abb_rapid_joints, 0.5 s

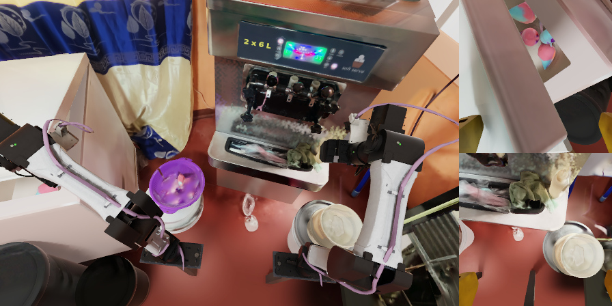R joints -13 76 97 -82 -5 -11, 272 -277 314, 49 -1 -87, -1 -100 1, 94. L joints 66 86 106 -72 0 91, 144 559 336, 25 56 -79, -33 -72 -61, 91. Camera -118 39 890, 53 3 -85, 9 -100 2
T_ROB_R: MoveAbsJ [-12.9,75.8,96.9,-82.4,-5.3,-11.0], vmax, fine, tool0;
T_ROB_R: g_MoveTo 94.4;
T_ROB_L: MoveAbsJ [66.4,86.1,105.6,-71.6,0.4,90.7], vmax, fine, tool0;
T_ROB_L: g_MoveTo 90.7;

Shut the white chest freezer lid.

T_ROB_L: MoveAbsJ [68.5,89.2,99.0,-79.3,-0.5,90.0], vmax, fine, tool0;
T_ROB_L: g_MoveTo 90.8;
